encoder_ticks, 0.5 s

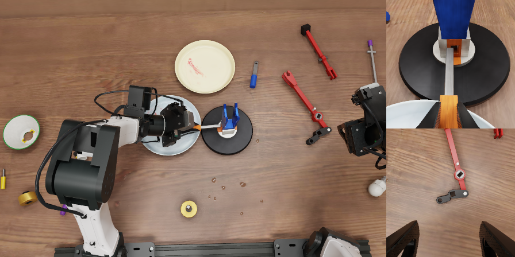R joints -23 69 62 -59 -16 -35, 271 -313 211, 48 10 -87, 27 -96 4, 52. L joints -11 116 51 1 57 62, 336 42 41, 8 -88 -47, -100 -7 -4, 14. Camera 36 40 917, 32 1 -95, -2 -100 -1
1787,2830,2758,1372,1862,1649,52,1921,3367,2633,2065,2701,2748,14

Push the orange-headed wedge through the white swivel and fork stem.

1787,2830,2758,1372,1862,1649,52,1919,3349,2611,2063,2685,2726,0
